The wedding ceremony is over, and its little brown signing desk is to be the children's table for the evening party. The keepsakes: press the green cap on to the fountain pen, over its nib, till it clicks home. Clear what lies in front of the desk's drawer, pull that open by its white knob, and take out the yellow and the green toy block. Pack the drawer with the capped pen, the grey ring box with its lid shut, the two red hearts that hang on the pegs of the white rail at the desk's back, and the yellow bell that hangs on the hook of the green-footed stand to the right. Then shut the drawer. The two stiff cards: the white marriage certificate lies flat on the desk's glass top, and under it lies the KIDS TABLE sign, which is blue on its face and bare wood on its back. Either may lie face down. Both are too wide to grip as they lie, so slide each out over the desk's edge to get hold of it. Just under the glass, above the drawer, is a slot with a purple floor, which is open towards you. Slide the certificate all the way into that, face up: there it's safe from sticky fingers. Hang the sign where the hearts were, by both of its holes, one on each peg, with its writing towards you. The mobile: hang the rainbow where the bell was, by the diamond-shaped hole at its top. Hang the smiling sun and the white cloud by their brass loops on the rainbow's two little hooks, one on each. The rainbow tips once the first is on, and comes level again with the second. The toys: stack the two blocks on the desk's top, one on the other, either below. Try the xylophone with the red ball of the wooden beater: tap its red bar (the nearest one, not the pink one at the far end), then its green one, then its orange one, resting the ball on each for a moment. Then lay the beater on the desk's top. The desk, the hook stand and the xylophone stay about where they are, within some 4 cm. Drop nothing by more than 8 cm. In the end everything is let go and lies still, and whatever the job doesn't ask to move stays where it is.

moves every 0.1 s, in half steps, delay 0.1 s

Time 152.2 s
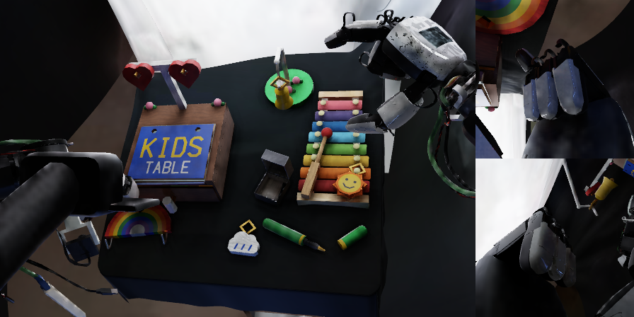C553 R513627371407537509512551415100 L413666361561560551421550535044

L501538492
L503536493
L508522485
L512510474
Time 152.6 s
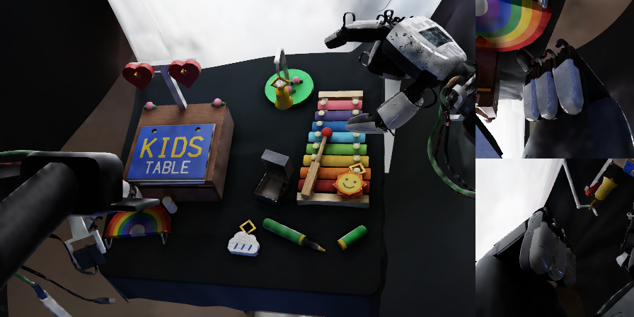C553 R513627371407537509512551415100 L413672360561560552421550535044

L512504464
L513504453
L512504449
L510504448494504501500
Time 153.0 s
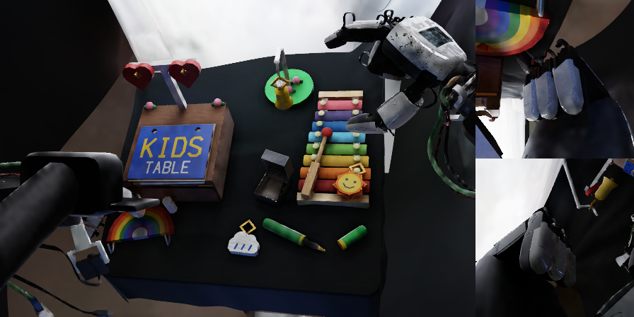C553 R513627371407537509512551415100 L414672356560559553420549536044

L510504448494502501500
L508504450
L505486469
L504468487
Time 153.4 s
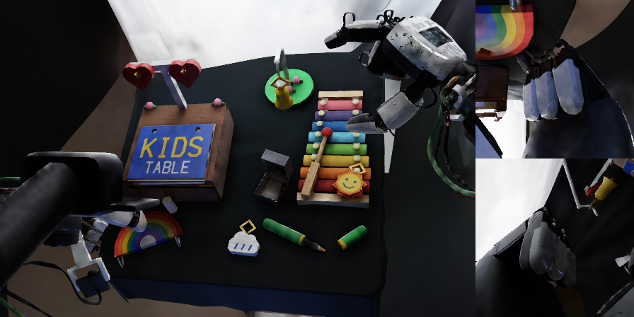C553 R513627371407537509512551415100 L416672349560561552420549535044

L502460500
L499460508
L495476505
L496488503
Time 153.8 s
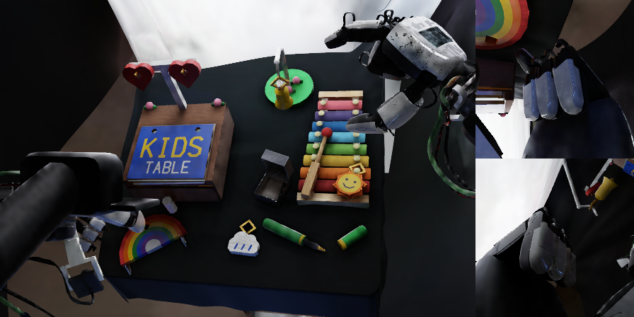C553 R513627371407537509512551415100 L417666347561561550421550536044

L498496500
hold
hold
R500524478497500482493
R501550455496500464493
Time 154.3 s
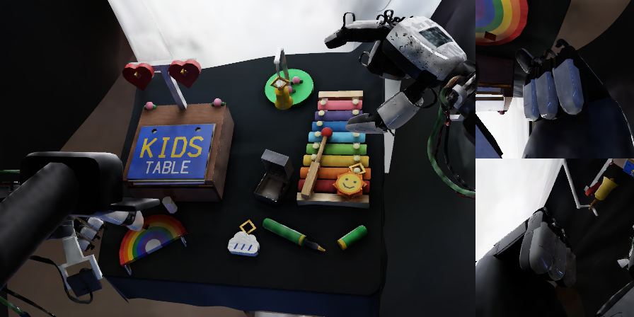C553 R513627371408539510512551415100 L417666347561561550421550535044

R497566436492498453478
R492570428490498449480
R490568427489498447469
R488568427489498447478
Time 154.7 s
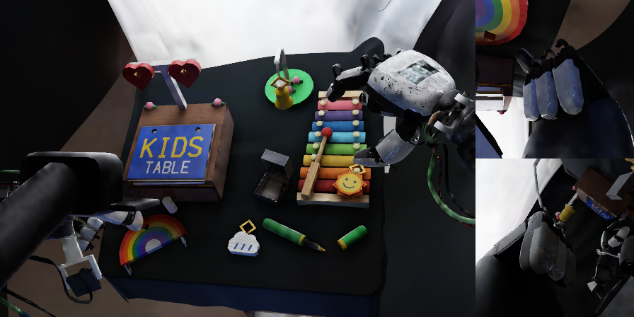C553 R513641360427567508528542414076 L417666347561561550421550535044

R487574421487496445473
R484580414485494444483
R487580419483492446491
R489576423481492448500
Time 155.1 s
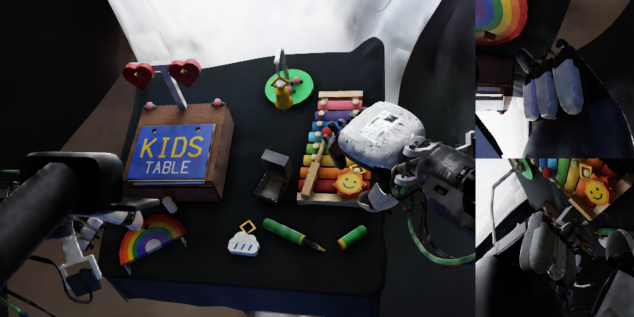C553 R511657346461592502545521413045 L417666347561561550421550535044

R495560444486492462500
R489542457486494478500
R493522481492496489500
R490508489
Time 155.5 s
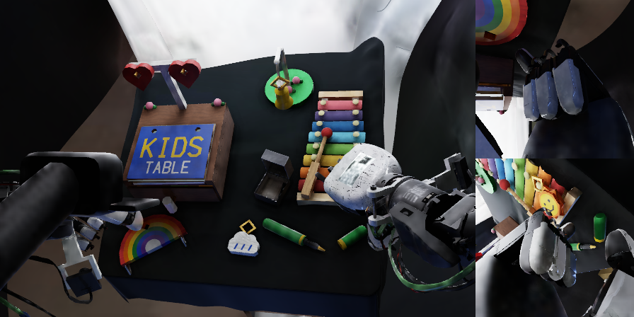C553 R513668337486599493551501414045 L417666347561561550421550535044

R493502497
R496500499
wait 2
R494504499
R492510499
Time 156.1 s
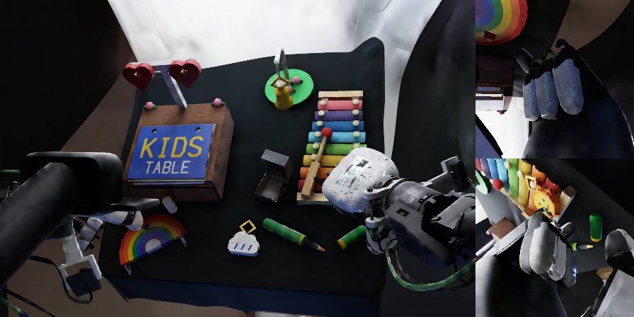C553 R512669336487599491551499414045 L417666347561561550421550535044

R488512498
R488514498
R492510499
R496510499
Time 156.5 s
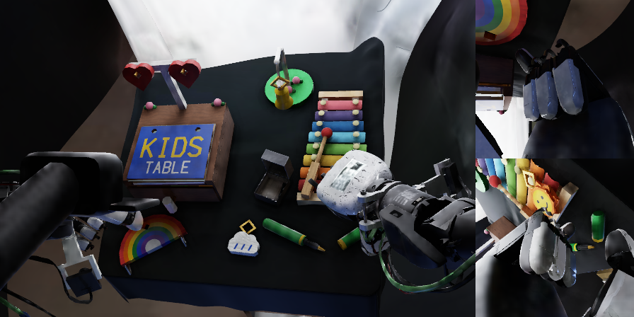C553 R510670337486599492552500414045 L417666347561561550421550535044

R500514500
R500516500
R500516500
R502516500
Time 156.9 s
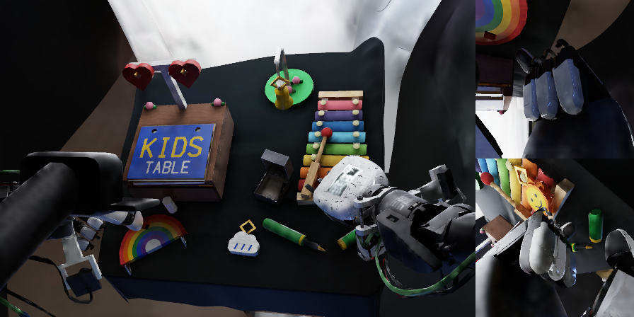C553 R509673336486599491552500415045 L417666347561561550421550535044

R502518500
R502518500
R500516502
R500516502
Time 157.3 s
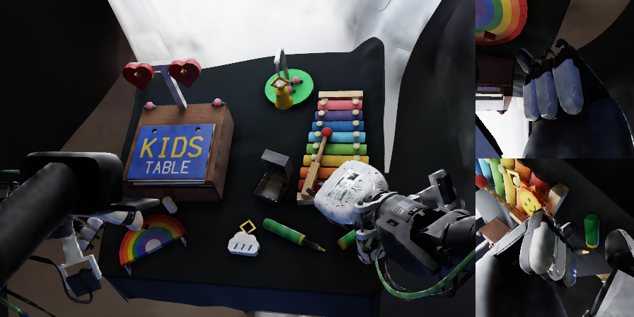C553 R508675336485599491552500415044 L417666347561561550421550535044

R500500500
hold
hold
hold
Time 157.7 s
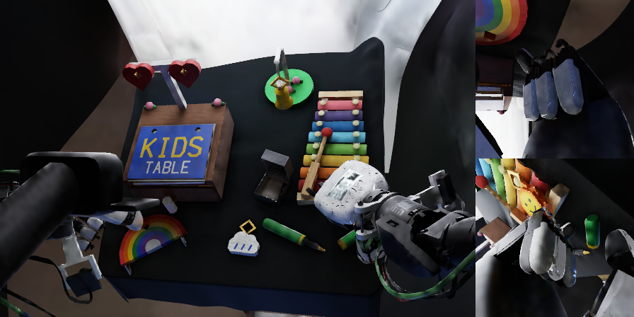C553 R508675336485599492552501414044 L417666347561561550421550535044

R502506498500500500476
R502510498500500500476
R500508500500500500467
R500504500500500500478
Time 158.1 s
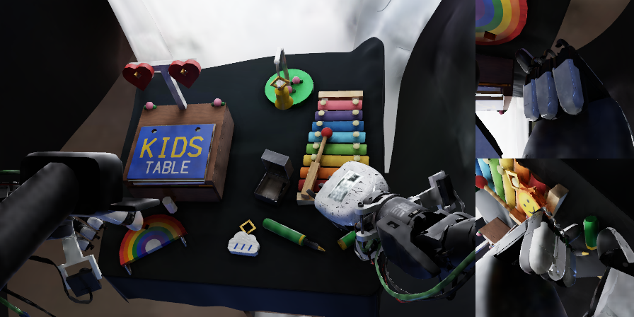C553 R509676336485599492552500414020 L417666347561561550421550535044

R500500502500500502489
R498500502500500502489
R500500502500500500489
hold
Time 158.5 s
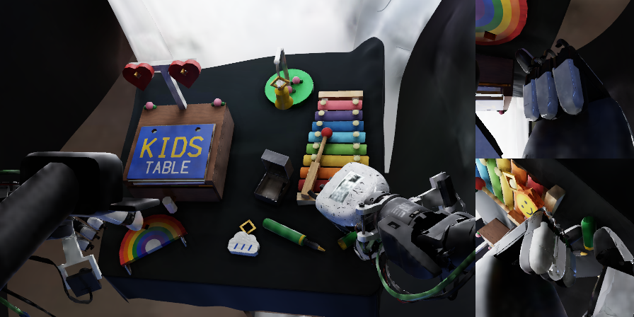C553 R509676335485598491552500414016 L417666347561561550421550535044

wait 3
R498468502502502502490 L519482493502520500500
R498434502503504504490 L540462483502538500500
R491396520515528520490 L563446479506556497500
R488372538528552534490 L579440477510568496500
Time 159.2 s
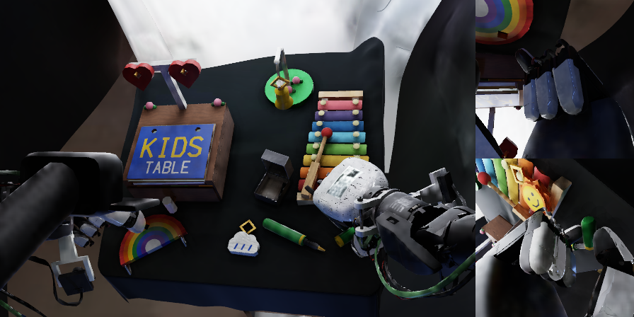C553 R508670336482598492549502413016 L421661345568563538428549550044

R484374537529558540490 L594446480513574496500
R483386531529554538490 L605456483516576497500
R485414519523540529490 L611476488522574500500
R486436511516528522490 L623490486526576500500
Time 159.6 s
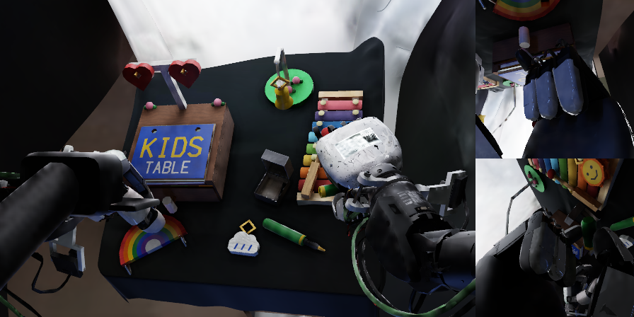C553 R504649343461590521511528405016 L437652343578562507461540583044

R490466504508514513490 L625512473531576503500
R496484501503504506490 L624526467535574504500
R500494500 L622544466536574506500
R502496500 L622556468535572504500
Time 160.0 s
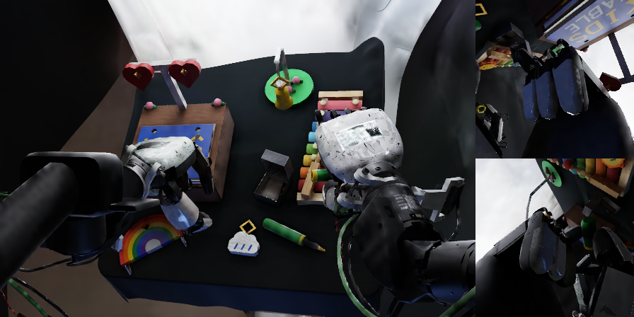C553 R503643344457585529501533406016 L458652342573567487506513599044

R502496500 L604566481529562505500
R502496498 L585574490523554506500
L560564498517538507500
L540554499513528506500
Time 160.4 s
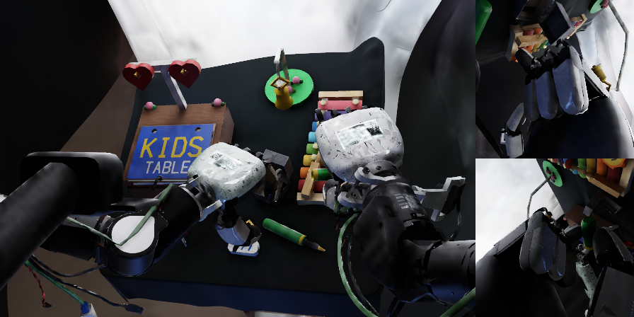C553 R503643344457585530501533406016 L476662341563574475545492589044

L522532496505514503500
L510516496
L504506497
L502502498
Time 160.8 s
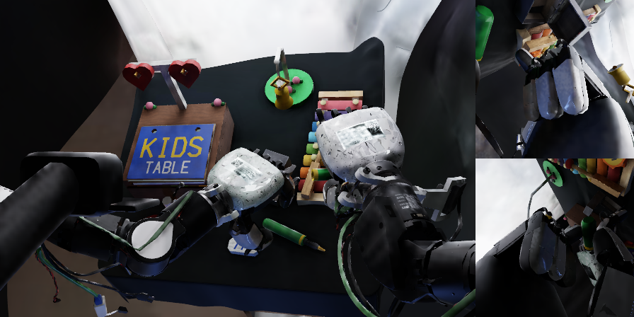C553 R503642344457585530500533406016 L480667342559576473552489585044

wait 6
L502506500
L502512498
L503516495
L503516493
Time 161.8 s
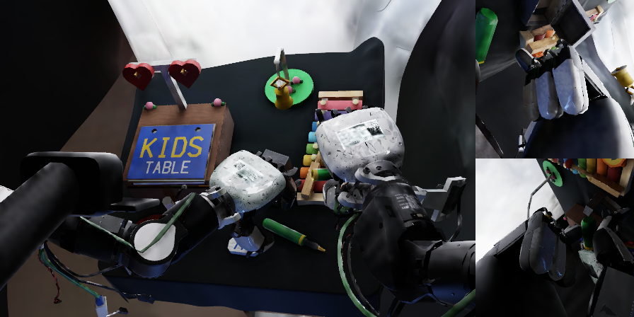C553 R503642344457585530500533406016 L480669341559576473553490584044

L501516496
L502516498
L500516500
L500516500
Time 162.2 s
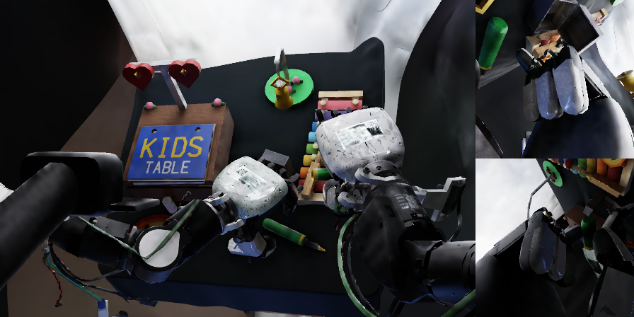C553 R503642344457585530500533406016 L480672341559576473553490584044

L500516500
L502516500
L500516500
L500514500
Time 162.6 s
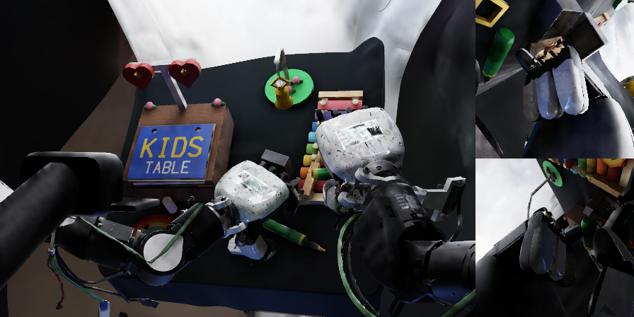C553 R503642344457585530500533406016 L480674341559576473553490584044

L500518500
L500500500
L500500500500500500500
hold
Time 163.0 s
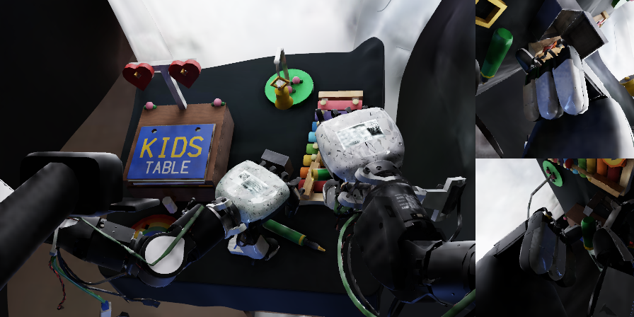C553 R503642344457585530500533406016 L481674341560576474552488584044

hold
L498508500500500500473
L498512500500500500473
L500508500500500500468
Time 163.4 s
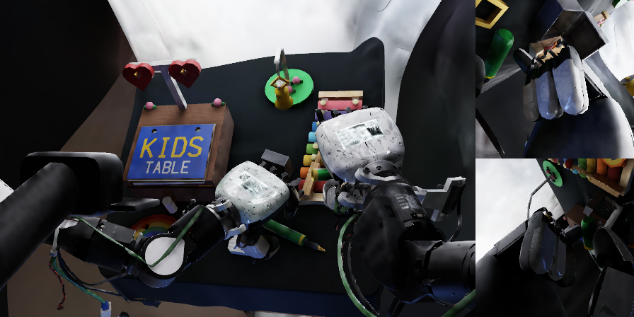C553 R503642344457585530500533406016 L481675341560576474553488584029

L500504500500500500480
L500502500500500500491
L500502500500500500491
L500500500500500500491
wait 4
L496470499498496500491
L493440497494494501491
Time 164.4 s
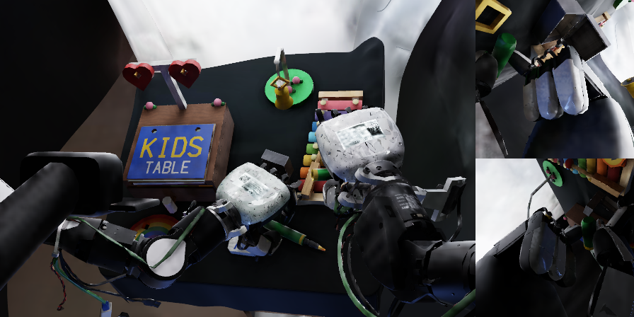C553 R503642344457585530500533406016 L481676341559576473552489585014

L472422480481480505491
L447414474469464511491
R469512507500494500490 L424426480460452515491
R439522512498488500490 L414436494458448517491
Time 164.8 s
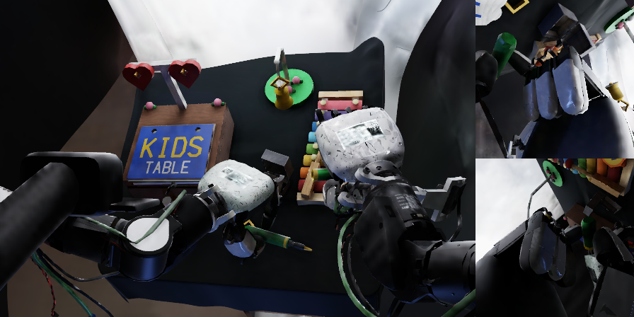C553 R503643345458585530501533406015 L473666334558575467537512592014

R391536512495480505490 L401450512456444517491
R362546511493474505490 L390460524456440517491
R343548504491472508490 L383464530454438518491
R335548497491472506490 L379464530454436518491
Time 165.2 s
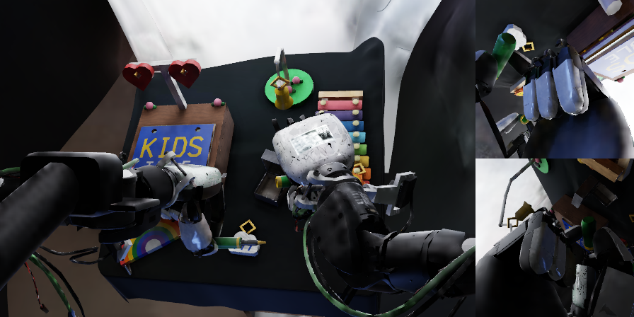C553 R487649347457587523512531406015 L454658331559571461500549587014

R346544489491474506490 L392468532460442515491
R359540483491478506490 L402476531464448514491
R392530484495484505490 L425484525473460511491
R417520487497488505490 L444488517481470507491
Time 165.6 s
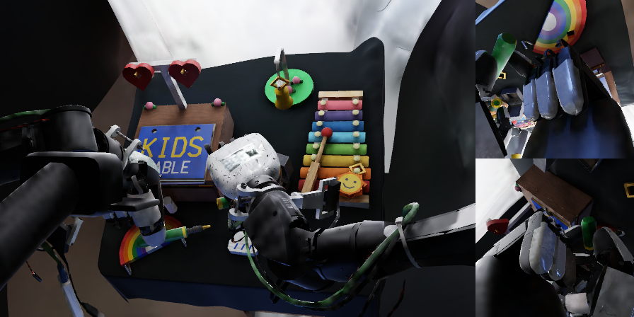C553 R463657346454588512525526407015 L435653333564566462466570563014

R452510494498492502490 L469492511490484504491
R480504499 L487496508498492502491
R494502503 L497498505
hold
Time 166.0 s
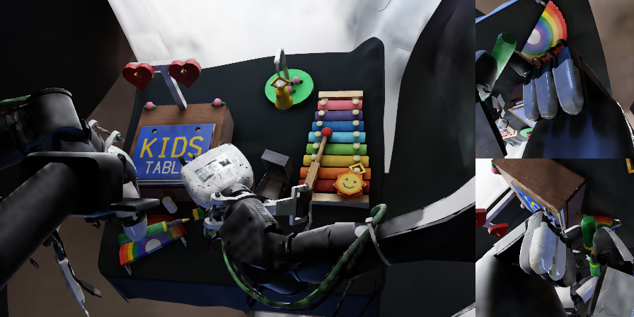C553 R455659345452587509529525408015 L429653335566566464458572555014

hold
hold
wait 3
R495502495498498502490
R492504491497498507490
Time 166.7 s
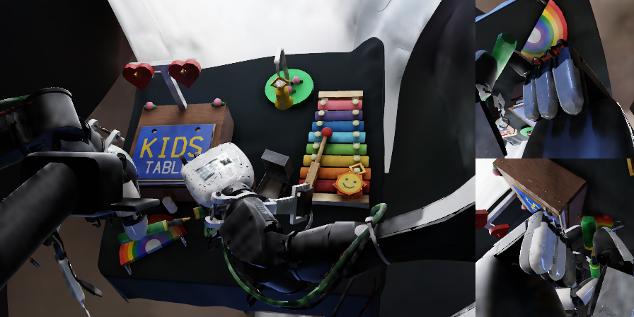C553 R455659345452587509528525407015 L429652335567565464458572555014

R486500490
R482498489
R471494485
R465490484
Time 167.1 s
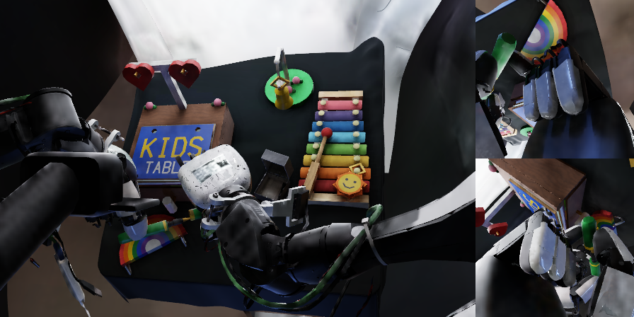C553 R453659344451586509528525407015 L429652335567565464458572555014

R458488481
R452486478
R454486479
R454484479
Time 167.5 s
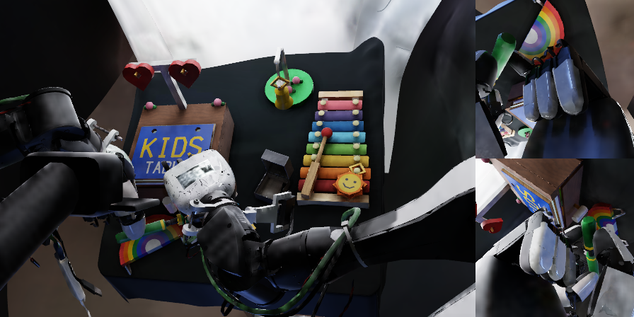C553 R447658343452587509527525407015 L428652335566566465457572555014

R467490483
R480492489
R486494490501496504490 L504500501
R487494492501496504490 L504500501
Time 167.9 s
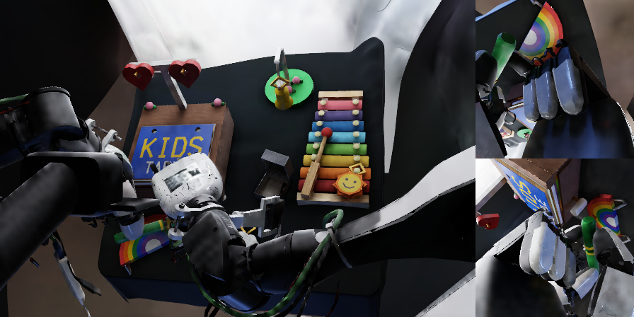C553 R444657341452587510526525407015 L428652335566567465456572554014

R488494492 L504500499
R488494492
R488496492
R491496493
R491496493
R493496495
R493496495
R493496495497504505490
R495498495493510509490
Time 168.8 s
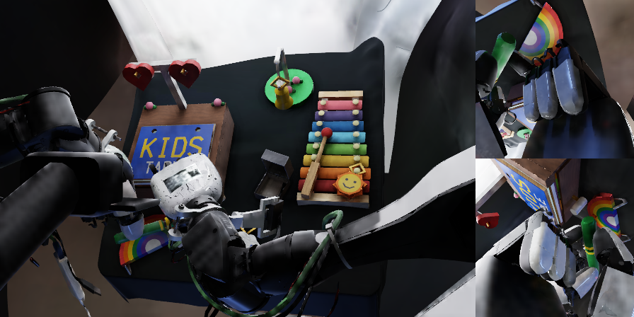C553 R444657341451587510526525407015 L428652335566567465456572554014

R495498497496500511490
R494498499500488510490
R496498501504482501490 L505500503
R501498504509482494490 L505500503
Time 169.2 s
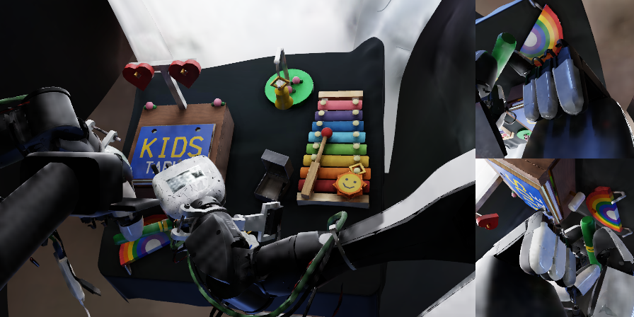C553 R443657340446584507526525407015 L428652335565567464456572554014

R503498504508490488490 L505500503
R502498502507498483490 L505500503
R498498498504508485490 L503500504
R495498495500514490490
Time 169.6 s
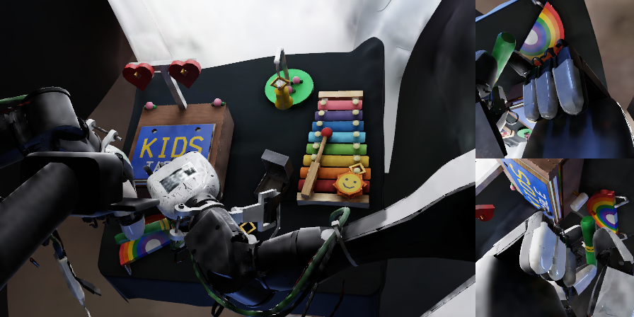C553 R443657341453588509532527409015 L428652335566566465457572554014

R495500493496516499490
R493500493491516508490
R493500497495502509490
R496500499499488508490
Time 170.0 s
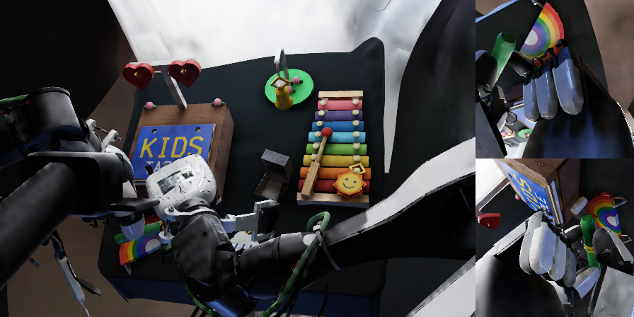C553 R443657341454588512523524406015 L428652335566566464457572554014

R498500500501488506490
L504500501
L504500501
L505500503
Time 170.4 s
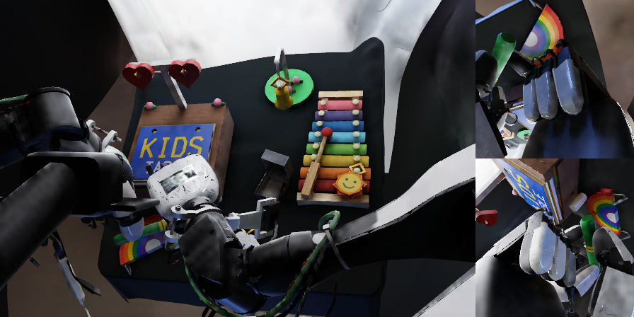C553 R443657341451587510526525407015 L428652335566567464456572554014

L505500503
L502500502
L504500501
L504500501
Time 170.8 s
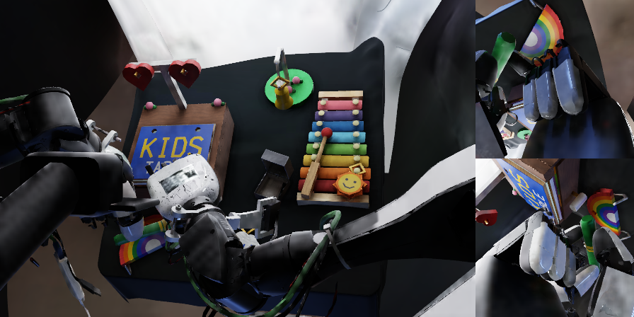C553 R443657341451587509527525407015 L428652335566567464456572554014

R500500500500500500528 L503500504
R500500500500500500528 L503500504
R500500500500500500520 L504500501
R518510509499506494512 L489500496
R520510513499508494508 L488500498
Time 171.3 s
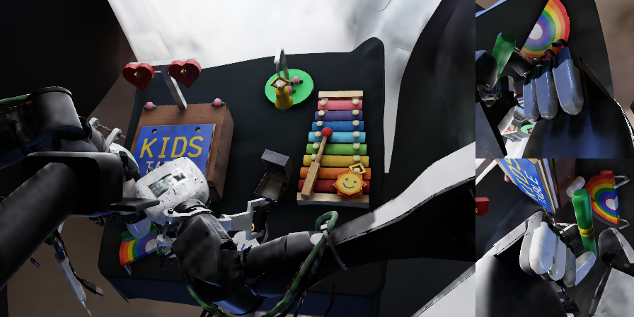C553 R439655338447585507531526409028 L431652336568565465459573555014

R516506512499506496506 L490500500
R510504509502504498506 L494500499
R507504505500502500505
R504502501500502500505
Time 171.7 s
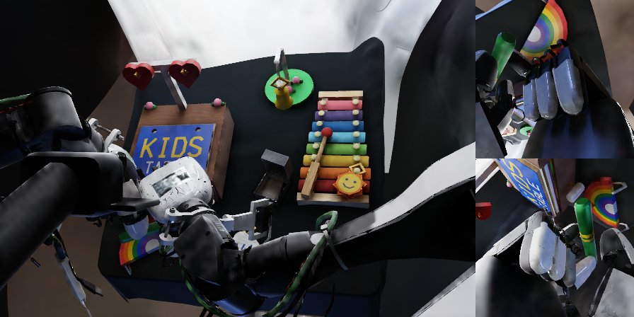C553 R440655339449585507529526408031 L430652335567565465458572555014

R527484506500500498505
R550468508
R551484516500480502506 L469490507
R538506520499458506506 L438478514
